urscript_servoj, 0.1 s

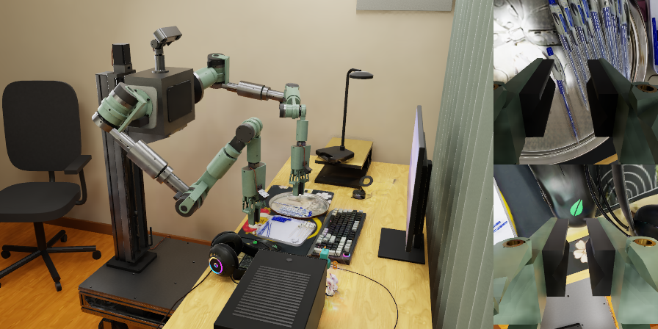R joints 142 -91 -73 -92 -5 142 20, 463 -299 128, 1 0 -100, -33 -94 0, 12. L joints 6 79 -6 -71 -87 74 -50, 526 76 88, 2 -15 -99, -38 -91 13, 22. Camera 943 -1674 859, -32 88 -34, 94 35 0
servoj([2.4860, -1.5853, -1.2772, -1.6048, -0.0792, 2.4719, 0.3550]) # right
rq_move(216) # right
servoj([0.1102, 1.3864, -0.1129, -1.2307, -1.5137, 1.2889, -0.8811]) # left
rq_move(180) # left

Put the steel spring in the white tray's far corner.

rq_move(214) # right
servoj([0.1167, 1.3286, -0.1036, -1.2699, -1.5345, 1.3338, -0.5018]) # left
rq_move(175) # left
